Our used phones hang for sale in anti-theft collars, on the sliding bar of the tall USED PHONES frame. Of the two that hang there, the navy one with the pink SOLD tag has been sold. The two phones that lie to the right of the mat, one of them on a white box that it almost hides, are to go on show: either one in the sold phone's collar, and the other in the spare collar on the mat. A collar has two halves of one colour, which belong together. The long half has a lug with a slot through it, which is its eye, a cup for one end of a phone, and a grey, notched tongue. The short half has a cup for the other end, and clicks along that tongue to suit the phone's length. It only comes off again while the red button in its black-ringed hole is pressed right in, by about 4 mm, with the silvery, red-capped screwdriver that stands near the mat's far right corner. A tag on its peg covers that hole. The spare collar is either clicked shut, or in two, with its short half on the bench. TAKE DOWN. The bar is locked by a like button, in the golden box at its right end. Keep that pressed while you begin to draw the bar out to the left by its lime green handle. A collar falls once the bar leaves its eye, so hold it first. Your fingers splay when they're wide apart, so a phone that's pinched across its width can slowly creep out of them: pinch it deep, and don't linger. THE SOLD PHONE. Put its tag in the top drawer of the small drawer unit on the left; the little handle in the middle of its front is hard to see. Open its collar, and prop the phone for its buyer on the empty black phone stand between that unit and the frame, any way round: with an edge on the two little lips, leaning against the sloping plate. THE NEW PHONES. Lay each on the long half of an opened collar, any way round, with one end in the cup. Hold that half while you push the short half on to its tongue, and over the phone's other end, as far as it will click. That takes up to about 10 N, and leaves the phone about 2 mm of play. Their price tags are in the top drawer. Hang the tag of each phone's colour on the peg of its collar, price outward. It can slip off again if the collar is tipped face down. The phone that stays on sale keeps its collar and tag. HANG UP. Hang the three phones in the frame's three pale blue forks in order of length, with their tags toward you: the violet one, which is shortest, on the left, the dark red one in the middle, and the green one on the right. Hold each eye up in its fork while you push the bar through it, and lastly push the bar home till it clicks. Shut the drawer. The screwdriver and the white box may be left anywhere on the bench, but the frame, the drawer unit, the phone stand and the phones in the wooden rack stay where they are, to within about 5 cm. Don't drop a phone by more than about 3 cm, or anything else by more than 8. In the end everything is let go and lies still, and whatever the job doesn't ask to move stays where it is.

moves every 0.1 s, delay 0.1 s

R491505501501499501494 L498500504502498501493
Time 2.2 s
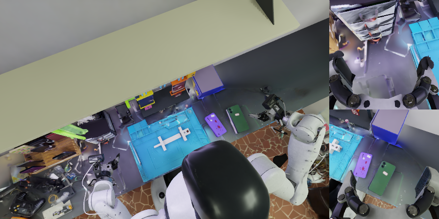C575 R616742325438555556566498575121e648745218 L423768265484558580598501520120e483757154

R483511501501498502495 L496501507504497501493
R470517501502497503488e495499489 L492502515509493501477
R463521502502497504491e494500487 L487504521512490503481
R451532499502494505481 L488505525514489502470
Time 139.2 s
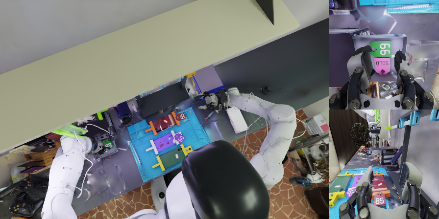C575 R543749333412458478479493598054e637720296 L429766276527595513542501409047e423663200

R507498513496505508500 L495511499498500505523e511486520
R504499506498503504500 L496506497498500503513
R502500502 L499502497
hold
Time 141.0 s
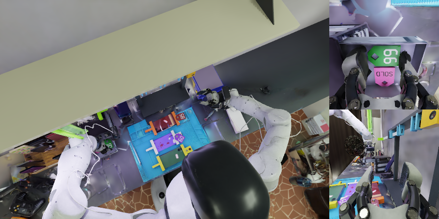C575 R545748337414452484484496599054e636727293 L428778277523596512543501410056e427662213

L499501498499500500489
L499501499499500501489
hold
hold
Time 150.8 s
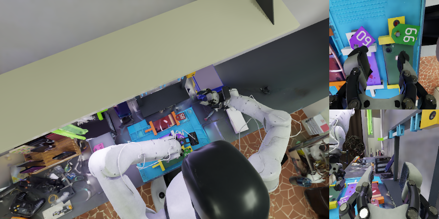C575 R545748337414452484484495599054e637728292 L528788275532594514535502406044e451672247

R490509489503499491500 L449489518505482491472e449504458
R487510484504498488505e513494493 L449489516505482491475e451508453
R486510482504498486505e514492492 L450489514505481491488
R480516476506497481508 L450490506507481491500
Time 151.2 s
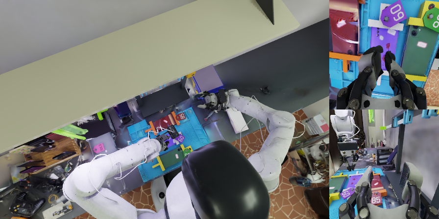C575 R540754332408466480481494598057e640726291 L507783284538588530558503419002e432673230

R475521469508496476505 L449490499508481491500
R472520465508496474508 L452492488509481491500e467518426
R472521463508496473506 L454492482512481491500e473525416
R471521463509495472508 L453493471514479490500
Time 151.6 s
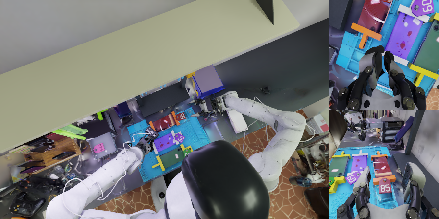C575 R529766320403505475475492596066e645720288 L485777284538577552578504437000e419679202

R471520463509495472506 L449493466515478490500
R470519463508495473508 L448493463516476488500
R469520461508494473506 L446491465518475488500e574571366
R469521461508494473508e466516521 L439491468519473490500e574541404
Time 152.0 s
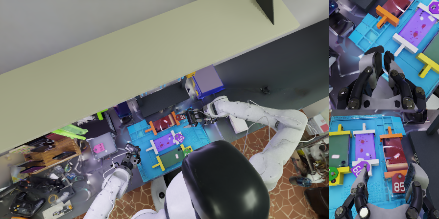C575 R519779306417549474467494594075e642718292 L466773272530558576592503461000e423697157

R469521461508494473506e454521524 L434499467514474492500e558513441
R468519461508495475508 L446502477510482496500
R469519462508494475506 L453502487510486499500
R475515468506495480506 L466502494507490500500
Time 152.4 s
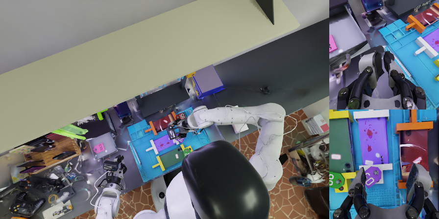C575 R507792290450584478459499591086e621725302 L439769261507535593600499493000e443707133

R479512476505496484500 L478503498503494499500
R485511483504497487500 L488500506e492500506
R486509485503498489500e459505501 L492500510e488500509
R492505493502499494500e477504499 L497500507
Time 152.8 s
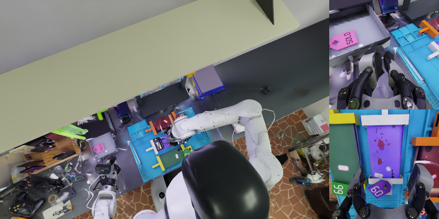C575 R502797283467593481456502590089e602727306 L433770261502533594600498499000e444709133

R496501496 L499500502
hold
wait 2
R497505498 L497501505
R493509496 L495500510
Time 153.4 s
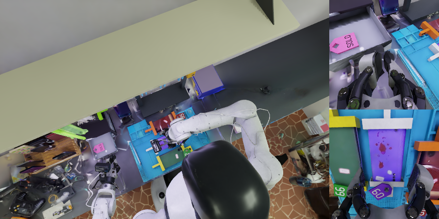C575 R500798282470594482455503589089e597728305 L432770263502533594600498499000e442709135

R492516495 L491500520
R492521495 L488500528
R496521496 L485499533
R499519497 L484499535
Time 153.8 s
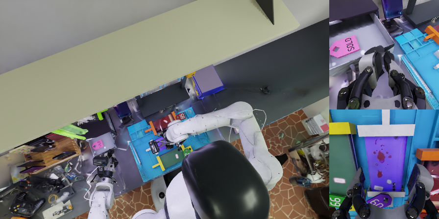C575 R497804281470594483455502589089e594730304 L428770271502533594600498499000e435711142

R500513498 L484499535e474499534
R501508498 L484499535e483508529
R500503499500499500472 L487498529
R500502499500499500472 L489497523
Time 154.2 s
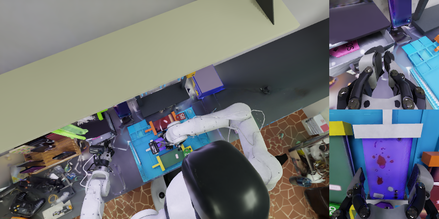C575 R497809280470594482455503589082e593732303 L422771286502534594600498499000e427714154

R499501499500500500480 L492498516
R499501499499500500480 L494498512
R500500499499500500480 L497499506
R500499499 L499499502
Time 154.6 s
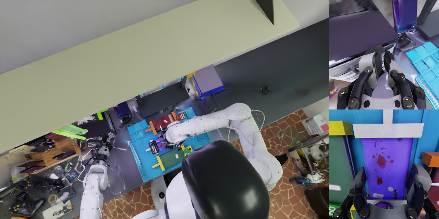C575 R497809280471594482455503589082e593732303 L420770291502533594600498499000e427719156

R500492499
R500484499
R497470501
R496461502
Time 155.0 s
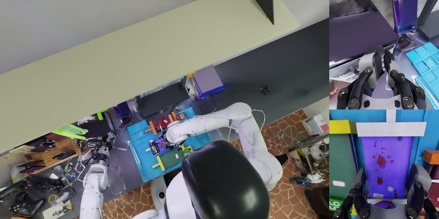C575 R498806279472594481455504589082e593731304 L420770291502533594600498499000e427719157

R496467502
R497477502
R498489501
R497494501
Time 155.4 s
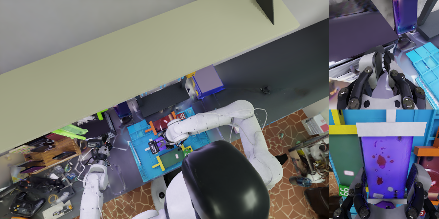C575 R498796280471594481455504589082e593727305 L420770291502533594600498498000e427719157

R498497501
R498497501
R498497501
R499498500
hold
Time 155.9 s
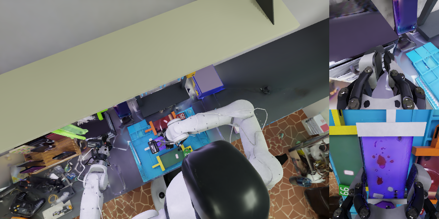C575 R497795280471594482455503589082e594727306 L420770291502533594600498498000e427718156

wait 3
R499497503501502504490 L502497495
R498494506502505507490 L504494489
R498492509502509511490 L509489485502500501500
R497490510502510515490 L512487484503499501500
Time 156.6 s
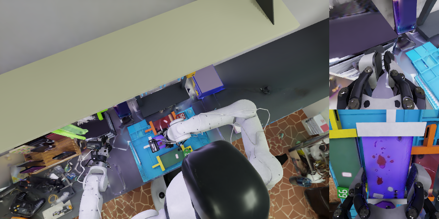C575 R496792282462592486460498592082e598727305 L420768288501532595600499499000e427715155

R497487514502514520490 L515482489506497500500
R497484517503517523490 L516476495509495500500
R498483518503518524490 L518465499515492500500e517515482
R497483517503518525490 L520456500519490500500e520523482
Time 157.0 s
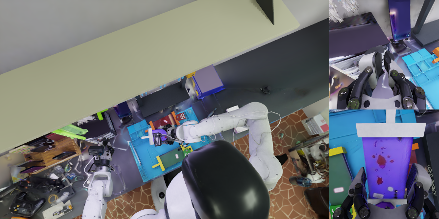C575 R492783292431572505489483598082e613731302 L425756284492517598600501508000e429712150

R497484517503518525490 L518453506519491500500
R498484516503518525490 L514455512518493501500
R497484515503518525490 L507457520517495502514
R497485515503518524490e507531473 L503460524515496501509
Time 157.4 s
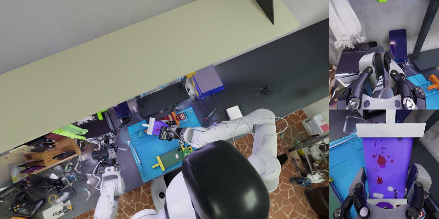C575 R491773301414544527520478596082e622737295 L429740286481495598598500519001e434721148

R497487515502517523490e501534471 L499463526514497502531
R497488514502516522490 L497466525512498502524
R496491513502514518490 L497474519509499501527
R494493511502512515490e487531470 L498481514507499501514
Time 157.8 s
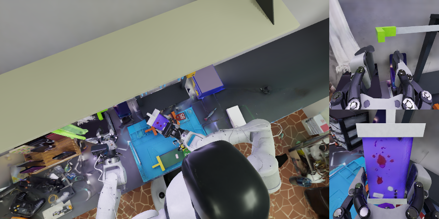C575 R491765309415512551549485586082e622749285 L428726295477477595597499523034e435732155

R493493512503512514490e483532466 L499492507503499501508
R493495513503513514490 L500497502
R491497514505514512490
R488497514506514510490
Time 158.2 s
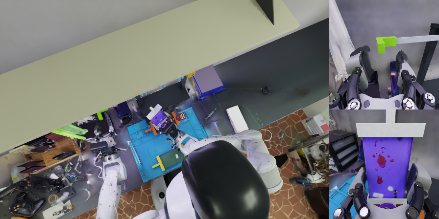C575 R489760316425492566566492574082e613760273 L428722297477472593597499524045e435735159

R484498516507514509490e458524460
R481499518508516508490e450522454
R480505523507518507490
R476504526508519507490
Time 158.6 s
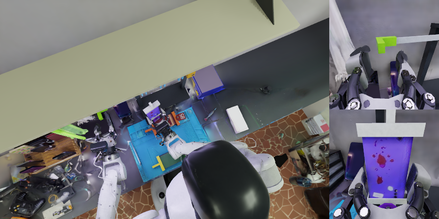C575 R484758324444474578582494557082e596767260 L428723297477472593597499524045e435735159

R477503528505512504490e440495476
R480503528502505501490e457492486
R490504525500503501490
R491503518
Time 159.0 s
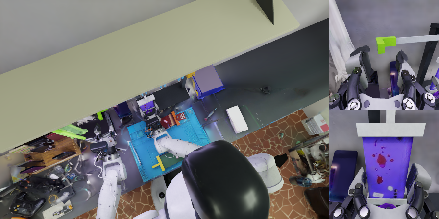C575 R476759335457466584590496544082e575766253 L428722297477472593597499524045e435735159

R494498508
R497497501
R498498498
R498498497
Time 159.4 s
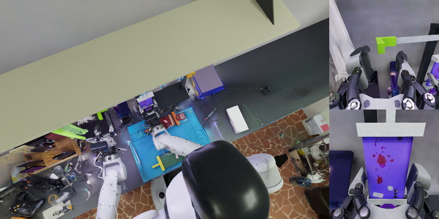C575 R475759339458466584590496543082e572765254 L428722297477472593597499524045e435734159

R498498497
R498498498
R498498498
R498498498
R499499498
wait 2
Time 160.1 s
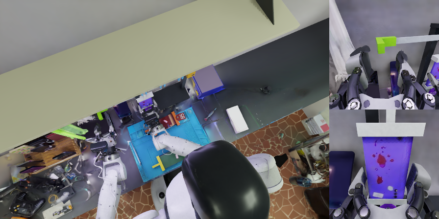C575 R475759338458466584590496543082e572765254 L428722297477472593597499524045e435735159

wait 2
L498498505
L495495510
L491494517
L489495521
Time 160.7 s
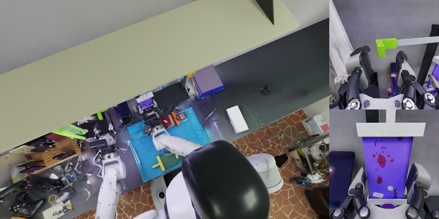C575 R475759338458466584590496543082e572765254 L427721300477473593597499524045e435735161

L491496517501501500476
L493497512501501500476
L495500506500500500485
L497500501
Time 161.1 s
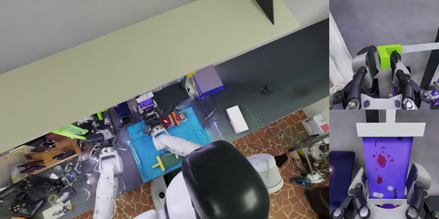C575 R475759338458466584590496543082e572765254 L424720306478472593597499523023e434738166

L491501497
L485501494
L472500488e501495489
L463500484e501493487
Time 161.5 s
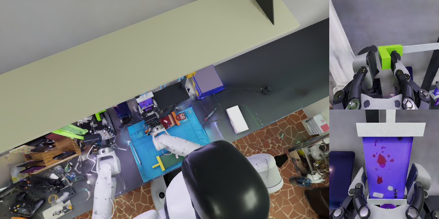C575 R475759338458466584590496543082e572765254 L421720304479472594598499522022e433736165

L458500482
L457500482
L458500482
L459501482
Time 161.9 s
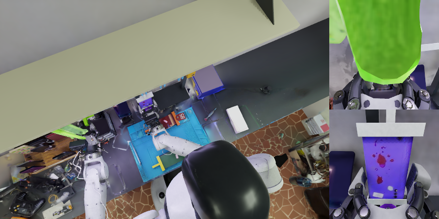C575 R475759338458466584590496543082e572765254 L406720298479472594598498522022e433732160

L469501487
L477501491
L488500495
L494500497
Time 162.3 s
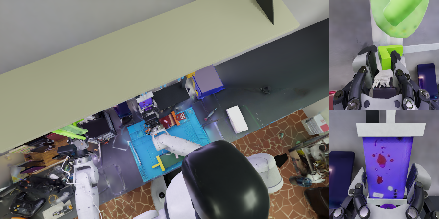C575 R475759338458466584590496543082e572765254 L395720293478472594597499522022e432729158

L498500499
L498500499
L498500499
L498500499
L498500499
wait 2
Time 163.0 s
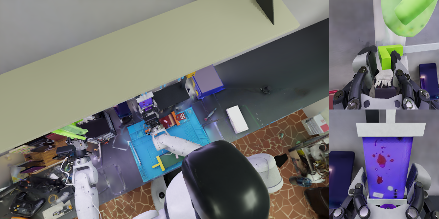C575 R475759338458466584590496543082e572765254 L395720293478472594597499523022e432729158

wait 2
R500498500
R500496500501501500490
R500496500
R499496500501501500490
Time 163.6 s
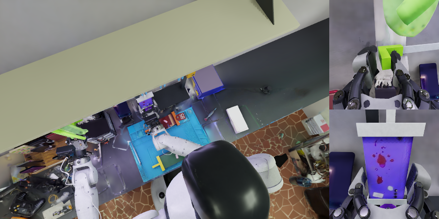C575 R475758338458465584590496543082e572765254 L395720293478472593597499523022e432729158

R499495501e496500493
R499494501e496500492
R501497502
R501496501
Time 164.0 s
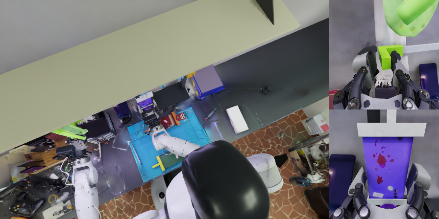C575 R475756338459464584590495542082e571765252 L395720293478472593597499523022e432729158

R500496501
R500496501
R500497500
R500495500e498501493
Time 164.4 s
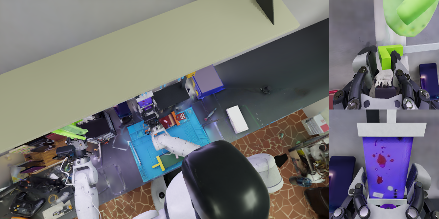C575 R475755338459464584590495542082e571765252 L395720293478472593597499523022e432729158

R500495501e497500492
R500497500
R500496500
R500496501
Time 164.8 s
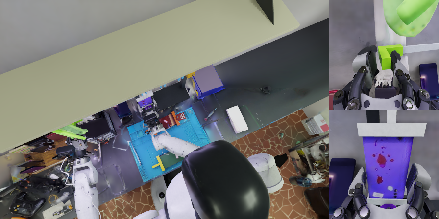C575 R475753338459464584590495542082e571765250 L395720293478472593597499523022e432729158

R500496501
R500496500
R500495500
R500495501e498500494
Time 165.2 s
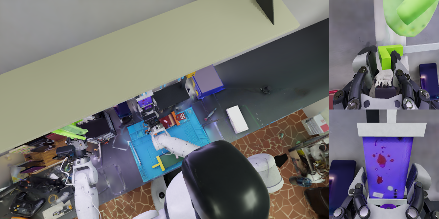C575 R475752338459464584591495542082e571765250 L395720293478472593597499523022e432729158

R500496501e497500493
R500497500
R500498500
hold
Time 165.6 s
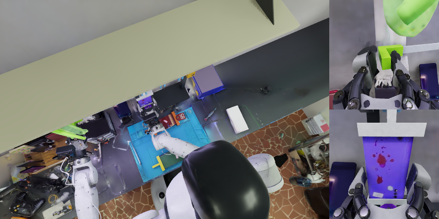C575 R475750338459464584591495542082e570765249 L395720293478472593597499523022e432729158

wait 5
L502500501
L504500502
L506500503
L508500504
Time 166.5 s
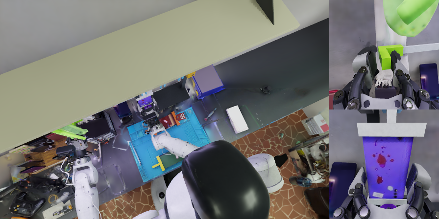C575 R475750338459464584591495542082e570765249 L395720293477472593597499524022e432729158

L508500504
L507500503
L508500503
L509500503
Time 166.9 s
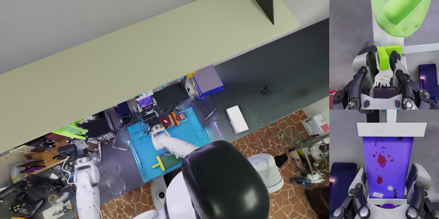C575 R475750338459464584591495542082e570765249 L396720294477472593597499524022e432730159

L510500504
L508500503
L508499503
L509499504
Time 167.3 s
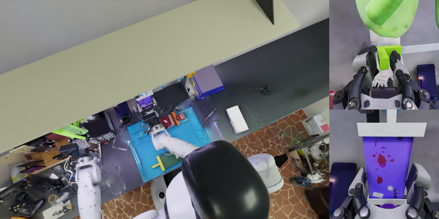C575 R475750338459464584591495542082e570765249 L398720295477472593597499524022e432730159

L510500504
L508500503
L508500503
L509499503
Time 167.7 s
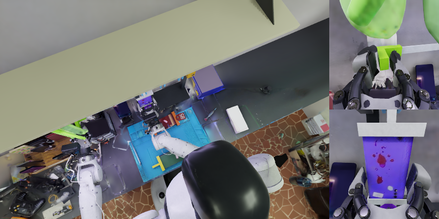C575 R475750338459464584591495542082e570765249 L399720295477472593597499524022e432731159

L510499504
L508500503
L507500503
L508500503
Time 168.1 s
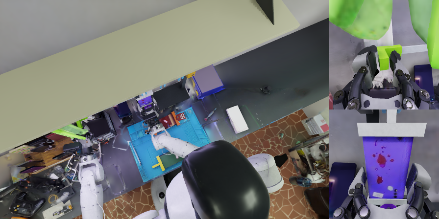C575 R475750338459464584591495542082e570765249 L401720296477472593597499524022e432731159

L507500503
L506500502
L504500501
L504500501
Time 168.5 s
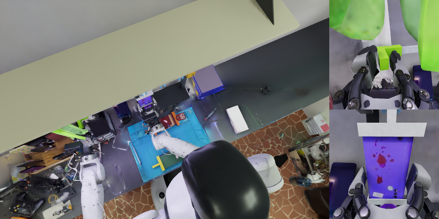C575 R475750338459464584591495542082e570765249 L402720297477472593597499524022e432732160

L504499501
L504499501
L503499501
hold
hold
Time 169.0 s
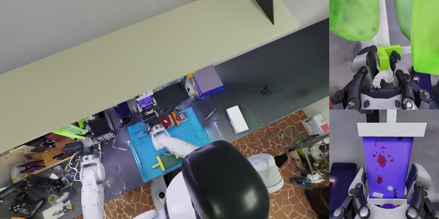C575 R475750338459464584591495542082e570765249 L403720297477472593597499523022e433732160

hold
hold
R500500500500500500514 L507500503
R500500500500500500507 L513500506
L526500512
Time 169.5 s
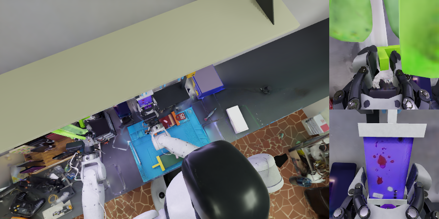C575 R475749338459464584591495542087e570765249 L405720298477472593597499524022e433732160

L536500516
R503501495 L533500514
R505501489 L523500510
R511503477499499499500 L511500505
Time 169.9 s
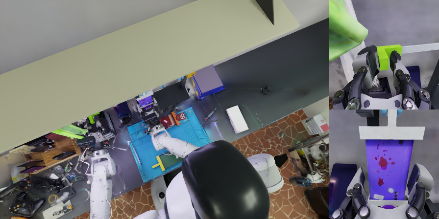C575 R475749337459464584591496542089e572766247 L416720303477472593597499524022e434736163

R516505468498498499500 L504500501e504505501
R518509468496492497500e535511471 Le503504500
R519513473493487495500e543510474
R525517480490486494500
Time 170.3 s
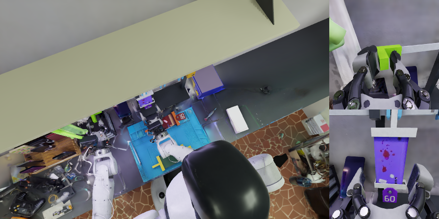C575 R480750325451468581586494550089e582769241 L417720303477472593597499523022e435738164

R524517480490484493500
R520515483491484492500
R517513486492486491500
R515512491494488489500
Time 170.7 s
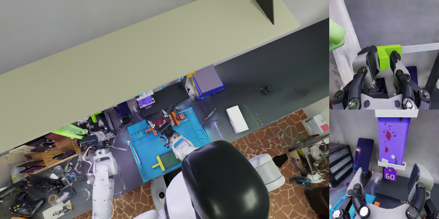C575 R486758318430486570572494570089e602771239 L417720303477472593597499523022e435738164

R512512493495488489500
R510512496496488488500
R509512498497489487500
R508510501498490487500
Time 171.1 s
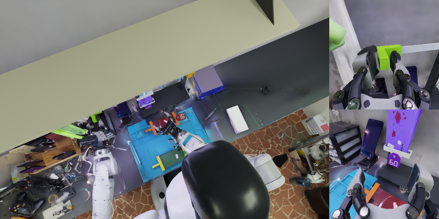C575 R490765314417507555554489583089e615768245 L418720303477472593597499523022e435738164

R506509501498490486500
R505511502498488483500
R505512503498486482500
R507514505498484479500
